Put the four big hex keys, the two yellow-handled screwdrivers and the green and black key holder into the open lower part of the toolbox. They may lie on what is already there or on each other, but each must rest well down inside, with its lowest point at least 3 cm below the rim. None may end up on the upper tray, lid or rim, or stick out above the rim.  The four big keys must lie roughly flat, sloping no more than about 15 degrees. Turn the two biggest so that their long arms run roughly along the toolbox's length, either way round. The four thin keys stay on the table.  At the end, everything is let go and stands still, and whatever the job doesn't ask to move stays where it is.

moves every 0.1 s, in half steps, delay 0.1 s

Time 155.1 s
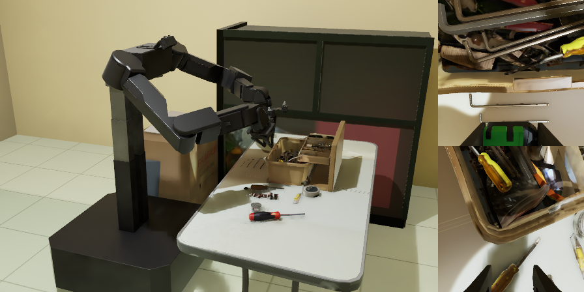C520 R552663694541587527572487432032e471623632 L564667749530595488465499406038e524613823

R467534481510530503500 L548504479e520488464
R469534480510532503500 L551504482
R471538479510532503500 L551508482
R469540482510532503500 L550510480
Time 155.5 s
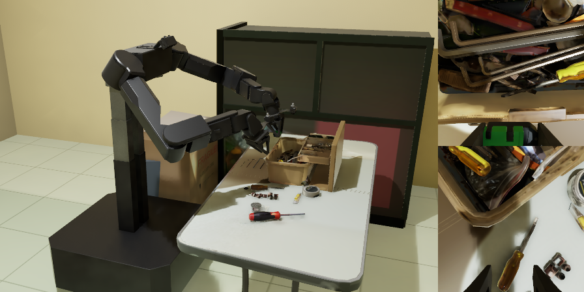C520 R548668688547586521552492415032e464631630 L572668744529595489465499406038e527612817

R477528492507518502500 L535504491
R479526495505514502500 L531504492
R485524489505520502500 L531504492
R479532491507518502500 L534504489
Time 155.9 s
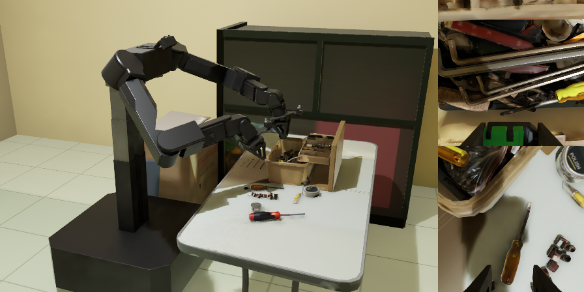C520 R546671684550585516538495408032e459636630 L578669742529595489465500406038e529612813

R481530496503510503500 L522502491
R484524498503510503500 L518502495
R490518495503512501500 L518502495
R485524499505510502500 L521500492
